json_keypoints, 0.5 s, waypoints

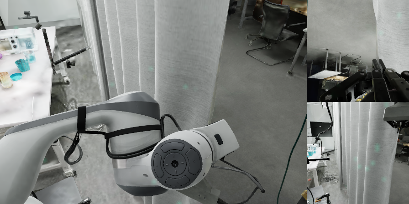R 548 -224 541, 64 39 -66, -51 86 2, 3. Camera 201 -496 1027, 42 66 -62, 84 -54 0
{"arm": {"points": [471.2, -271.6, 620.9, 553.7, -234.4, 541.1, 541.9, -214.5, 541.6]}}

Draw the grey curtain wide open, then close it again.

{"arm": {"points": [455.4, -343.7, 621.7, 538.3, -303.3, 544.2, 527.4, -286.1, 544.2]}}
